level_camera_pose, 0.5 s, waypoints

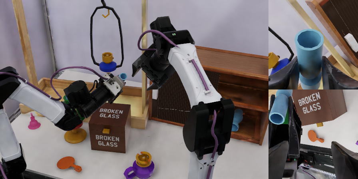R 28 541 870, -24 75 62, 72 56 -40, 62. L -53 597 954, 68 -26 69, 67 60 -43, 29. Camera 884, 0 55 83, 100 0 0
R507635468476575562572556460062 L487649489568474569567560457029

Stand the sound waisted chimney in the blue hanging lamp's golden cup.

R548665476512554584584540462062 L468632519559493581581514443008
